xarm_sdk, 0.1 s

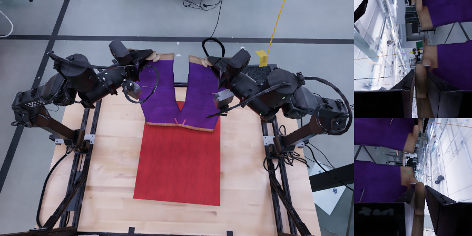R 89 -89 564, 71 71 -1, -4 5 100, 12. L 107 77 564, 64 -77 -2, 2 4 -100, 12. Camera -274 -15 1020, 40 2 -92, 3 -100 -1
right.set_servo_cartesian([89.5, -89.4, 563.6, 90.4, 3.5, 134.9])
right.set_gripper_position(131)
left.set_servo_cartesian([106.9, 76.9, 563.5, -90.9, 2.3, -140.0])
left.set_gripper_position(128)

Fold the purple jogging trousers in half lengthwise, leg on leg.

right.set_servo_cartesian([102.8, -90.9, 567.7, 89.9, 3.5, 135.3])
right.set_gripper_position(0)
left.set_servo_cartesian([120.0, 77.9, 568.3, -90.3, 2.3, -140.3])
left.set_gripper_position(0)
